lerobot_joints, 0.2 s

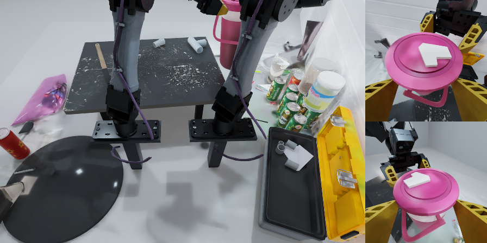R joints -51 95 87 -87 -69 -96, 297 -268 492, 70 62 -36, 67 -75 1, 93. L joints -25 115 104 -50 66 52, 348 -175 460, -21 -91 -35, -98 18 12, 93. Camera -409 2 749, 64 -4 -76, -4 -100 2
{"right_j1.pos": -50.7, "right_j2.pos": 94.5, "right_j3.pos": 86.8, "right_j4.pos": -87.5, "right_j5.pos": -68.7, "right_j6.pos": -96.3, "right_grip.pos": 100, "left_j1.pos": -24.5, "left_j2.pos": 115.3, "left_j3.pos": 103.5, "left_j4.pos": -49.9, "left_j5.pos": 66.2, "left_j6.pos": 52.2, "left_grip.pos": 100}

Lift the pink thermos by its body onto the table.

{"right_j1.pos": -44.1, "right_j2.pos": 96.1, "right_j3.pos": 89.8, "right_j4.pos": -91.9, "right_j5.pos": -73.2, "right_j6.pos": -95.5, "right_grip.pos": 100, "left_j1.pos": -22.3, "left_j2.pos": 105.5, "left_j3.pos": 97.8, "left_j4.pos": -42.1, "left_j5.pos": 69.0, "left_j6.pos": 49.2, "left_grip.pos": 100}
